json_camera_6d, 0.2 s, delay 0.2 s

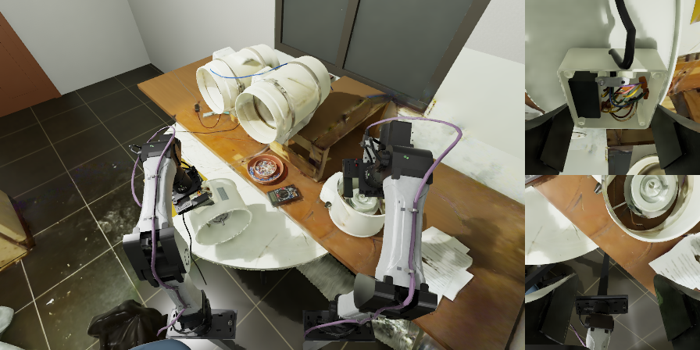R 282 55 685, 5 17 98, 100 1 -5, 87. L -188 61 799, 17 53 83, -46 -70 54, 80. Camera 889, -2 -64 -77
{"right": {"position": [0.282, 0.055, 0.685], "rotation": [0.022, -0.985, 0.171, 0.998, 0.013, -0.054], "gripper": 0.087}, "left": {"position": [-0.188, 0.061, 0.799], "rotation": [-0.872, 0.474, -0.125, -0.460, -0.703, 0.542], "gripper": 0.080}}

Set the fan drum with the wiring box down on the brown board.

{"right": {"position": [0.282, 0.055, 0.685], "rotation": [0.022, -0.985, 0.171, 0.998, 0.013, -0.053], "gripper": 0.087}, "left": {"position": [-0.182, 0.050, 0.794], "rotation": [-0.872, 0.484, -0.072, -0.446, -0.724, 0.527], "gripper": 0.040}}
